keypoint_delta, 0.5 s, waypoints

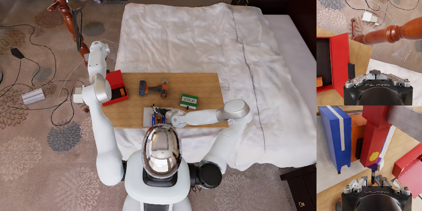R -24 1192 699, -55 54 64, -78 -61 -16, 31. L -385 1030 962, -16 87 46, -29 -49 82, 0. Camera 1376, 1 86 51, 100 -1 0

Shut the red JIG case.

R500500500504503501497497499 L511529476500498503500498503
